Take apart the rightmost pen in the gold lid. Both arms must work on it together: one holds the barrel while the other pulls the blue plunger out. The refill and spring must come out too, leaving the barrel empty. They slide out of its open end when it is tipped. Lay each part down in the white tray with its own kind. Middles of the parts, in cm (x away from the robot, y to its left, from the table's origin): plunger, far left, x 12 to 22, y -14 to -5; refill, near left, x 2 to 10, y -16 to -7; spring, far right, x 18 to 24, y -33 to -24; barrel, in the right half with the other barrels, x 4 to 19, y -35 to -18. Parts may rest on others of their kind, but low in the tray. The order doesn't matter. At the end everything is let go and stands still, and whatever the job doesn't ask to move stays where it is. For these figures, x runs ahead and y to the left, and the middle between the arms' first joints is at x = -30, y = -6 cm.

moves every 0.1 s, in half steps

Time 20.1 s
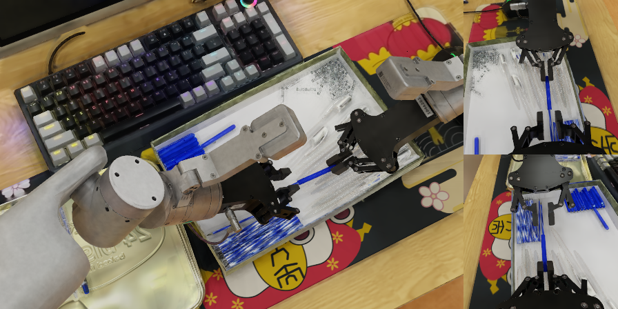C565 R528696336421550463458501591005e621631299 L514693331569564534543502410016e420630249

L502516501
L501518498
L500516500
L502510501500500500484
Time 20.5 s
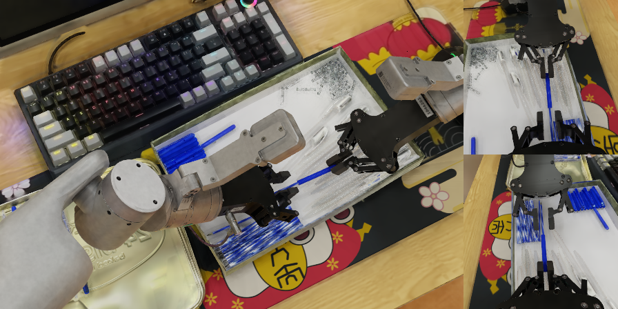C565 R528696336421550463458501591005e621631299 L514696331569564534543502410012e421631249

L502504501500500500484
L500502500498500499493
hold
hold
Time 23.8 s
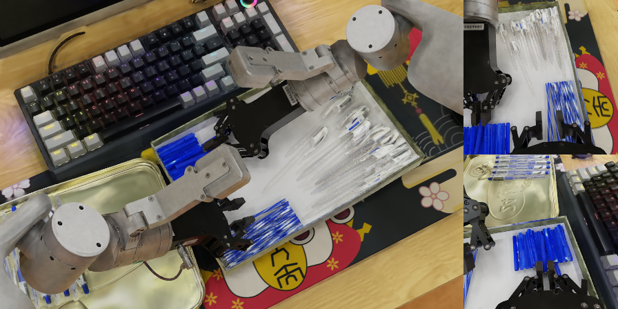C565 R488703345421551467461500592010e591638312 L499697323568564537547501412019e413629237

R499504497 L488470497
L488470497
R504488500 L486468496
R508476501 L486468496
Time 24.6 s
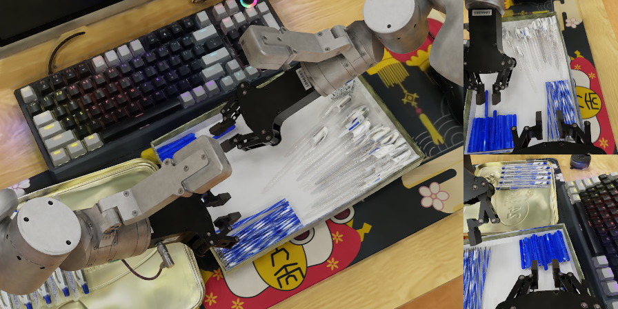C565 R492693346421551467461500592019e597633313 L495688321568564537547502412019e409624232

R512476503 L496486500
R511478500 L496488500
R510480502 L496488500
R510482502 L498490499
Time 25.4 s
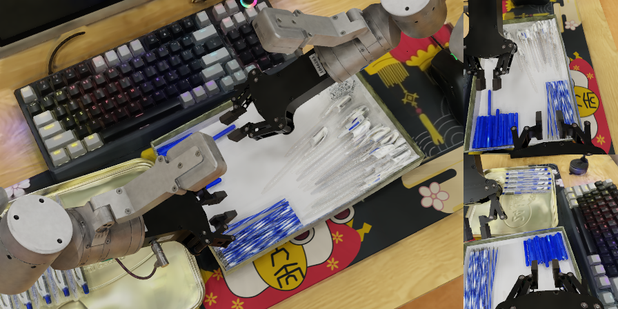C565 R495686346421551467461500592019e602630313 L494685320568564537547502412019e408623231

R504490502 L497492501
R504496502 L499494502
Re501490503
Re501490503
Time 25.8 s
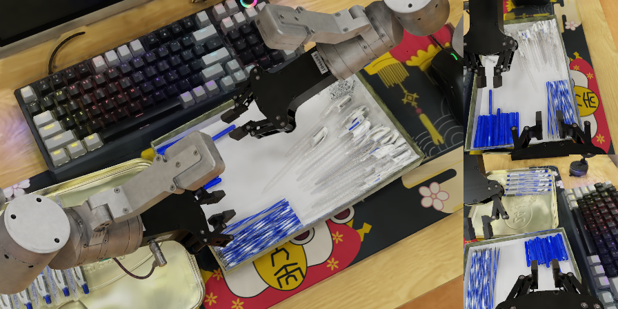C565 R496685346421551466461501592019e602629313 L494685320568564537547502412019e408623231

hold
hold
hold
hold
hold
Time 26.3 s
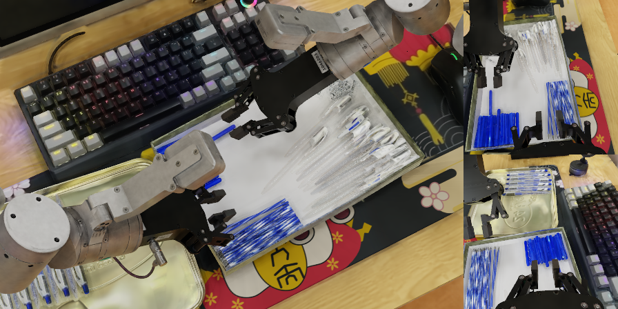C565 R496686346421551466461500592019e602628313 L494684320568564537547502412019e408623231

hold
hold
hold
hold
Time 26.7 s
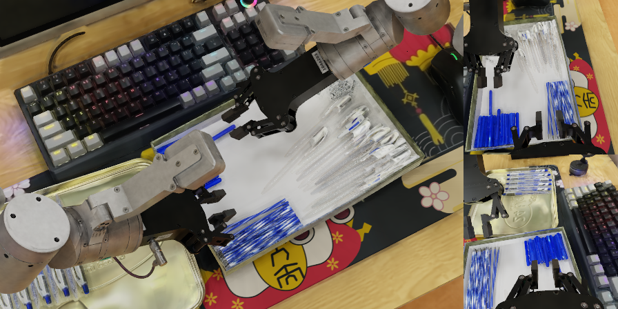C565 R496686346421551466461500592019e602628313 L494684320568564537547502412019e408623231

hold
hold
hold
hold
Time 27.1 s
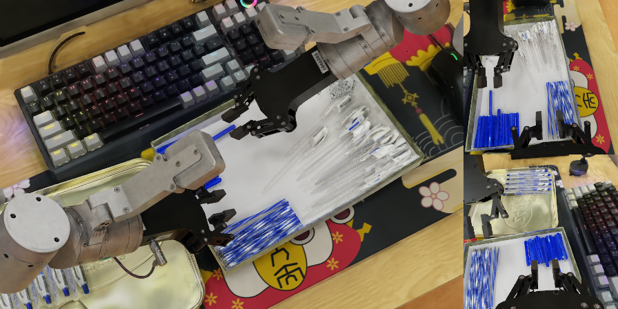C565 R496685346421551466461500592019e602628313 L494684320568564537547502412019e408623231

hold
hold
hold
hold
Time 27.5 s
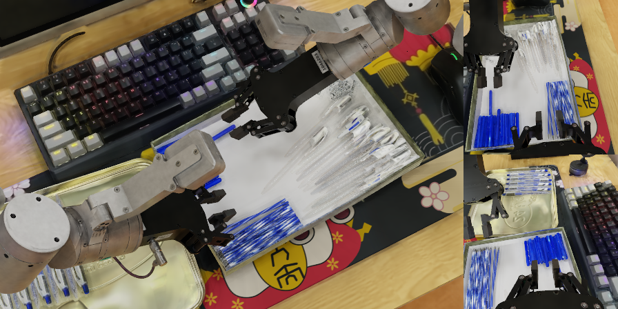C565 R496685346421551466461500592019e602628313 L494684320568564537547502412019e408623231

done
